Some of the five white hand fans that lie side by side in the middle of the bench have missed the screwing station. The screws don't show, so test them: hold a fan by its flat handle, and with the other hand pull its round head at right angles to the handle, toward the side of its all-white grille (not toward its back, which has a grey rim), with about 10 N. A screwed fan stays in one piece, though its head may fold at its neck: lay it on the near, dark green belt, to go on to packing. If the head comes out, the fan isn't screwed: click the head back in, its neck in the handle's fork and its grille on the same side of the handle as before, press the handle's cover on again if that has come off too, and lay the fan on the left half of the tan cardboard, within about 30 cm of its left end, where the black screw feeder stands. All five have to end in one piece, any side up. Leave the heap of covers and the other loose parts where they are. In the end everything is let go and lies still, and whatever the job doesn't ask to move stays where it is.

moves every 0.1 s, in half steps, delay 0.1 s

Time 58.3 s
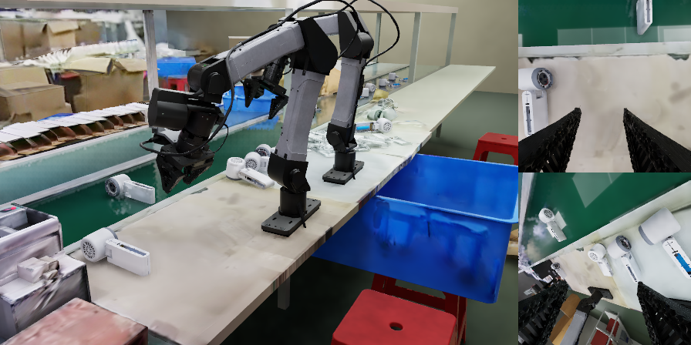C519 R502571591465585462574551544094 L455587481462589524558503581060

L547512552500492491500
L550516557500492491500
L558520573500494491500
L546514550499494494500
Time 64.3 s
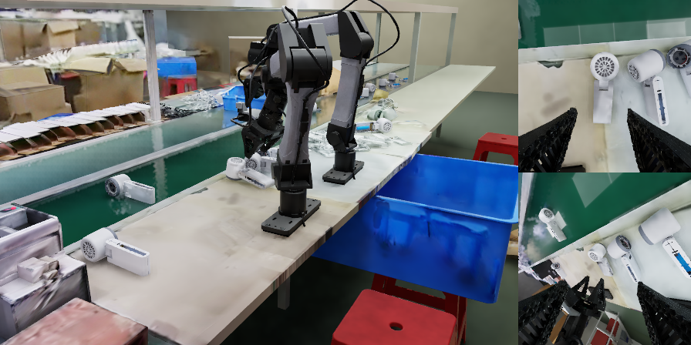C519 R502571591465585462575551543094 L497592556466591525561502579071

L504566495499502498500
L502554499
L502552504
L500548509
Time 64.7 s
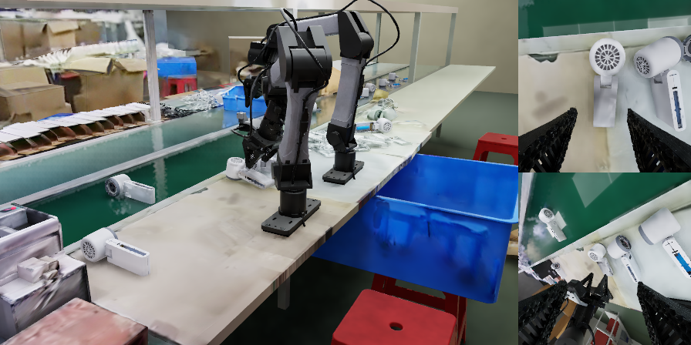C519 R502571591465585462575551543094 L498599555466591524562502579071

L502556504
L501548502
L500540504
L500536504
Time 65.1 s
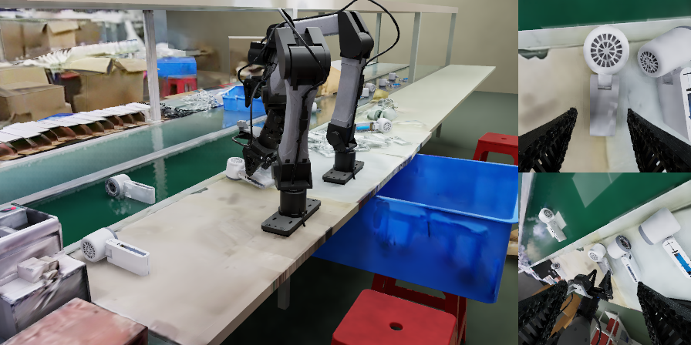C519 R502571591465585462575551543094 L498604555466591525562501579071

L502536499
L501536497
L501532497
L501532497
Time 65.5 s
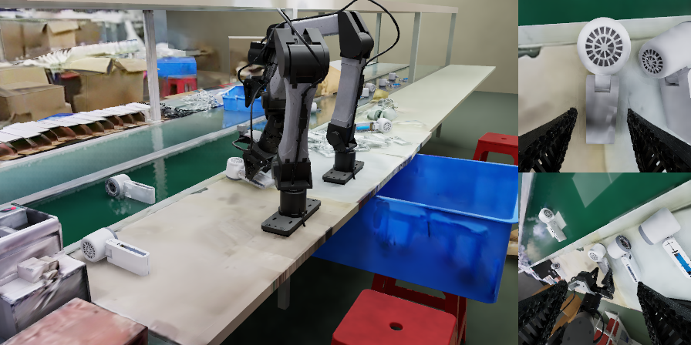C519 R502571591465585462575551543094 L498608556466590526562500579071

L502532495
L502528495495502498500
L501524493495502498500
L501520493495502498500
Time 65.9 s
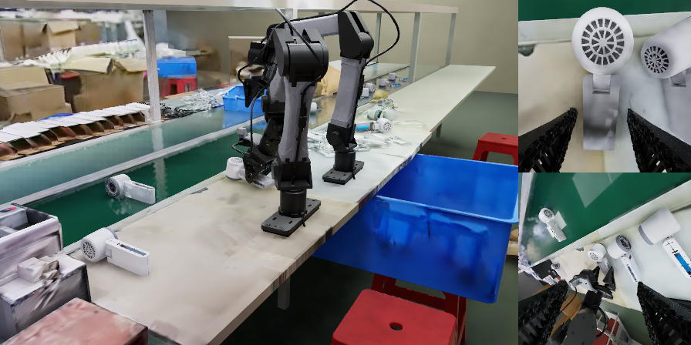C519 R502571591465585462575551543094 L498610556466590527562500579071

L502520492495502498500
L503520489493502499500
L502520487493502499500
L501516490493502499500
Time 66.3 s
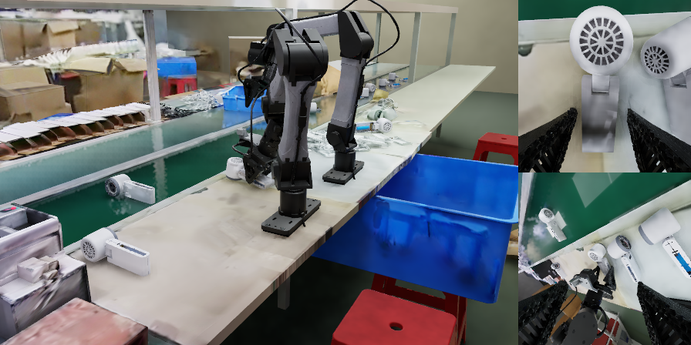C519 R502571591465585462575551543094 L498611556466590526562500579071

L502508495
hold
hold
hold
